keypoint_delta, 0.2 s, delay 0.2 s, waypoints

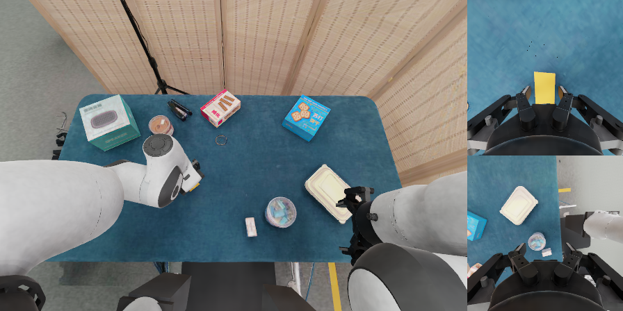R 248 456 11, -1 100 -2, -13 -2 -99, 85. L -175 746 191, 0 100 -1, -71 -1 -71, 62. Camera 767, 1 93 37, 100 -1 0

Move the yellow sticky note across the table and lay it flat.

L500509501498500497504500503
